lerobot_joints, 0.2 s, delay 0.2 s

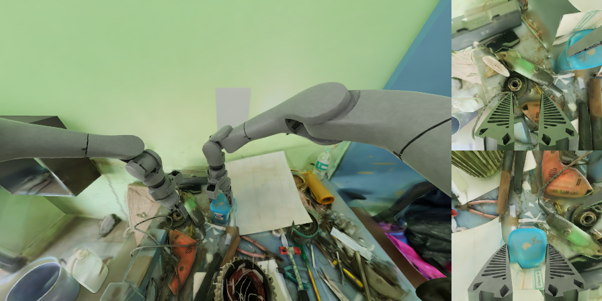R joints 53 4 -131 -70 19 11 58, 514 58 129, 7 -5 -100, 25 97 -3, 97. L joints -65 65 138 -114 -122 46 29, 462 260 122, 18 -8 -98, -39 -92 0, 73. Base. Camera 51 25 703, 86 1 -51, 1 -100 -1
{"right_j1.pos": 53.3, "right_j2.pos": 3.6, "right_j3.pos": -130.8, "right_j4.pos": -69.6, "right_j5.pos": 18.6, "right_j6.pos": 11.3, "right_j7.pos": 58.0, "right_grip.pos": 81, "left_j1.pos": -64.5, "left_j2.pos": 64.6, "left_j3.pos": 137.8, "left_j4.pos": -114.1, "left_j5.pos": -121.8, "left_j6.pos": 45.5, "left_j7.pos": 29.1, "left_grip.pos": 61, "forward.pos": 0.0, "left.pos": 0.0, "turn_left.pos": 0.0}

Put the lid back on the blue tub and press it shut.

{"right_j1.pos": 53.4, "right_j2.pos": 3.7, "right_j3.pos": -130.7, "right_j4.pos": -69.5, "right_j5.pos": 18.7, "right_j6.pos": 11.3, "right_j7.pos": 58.0, "right_grip.pos": 62, "left_j1.pos": -64.8, "left_j2.pos": 65.4, "left_j3.pos": 137.9, "left_j4.pos": -114.8, "left_j5.pos": -121.7, "left_j6.pos": 45.2, "left_j7.pos": 29.3, "left_grip.pos": 62, "forward.pos": 0.0, "left.pos": 0.0, "turn_left.pos": 0.0}
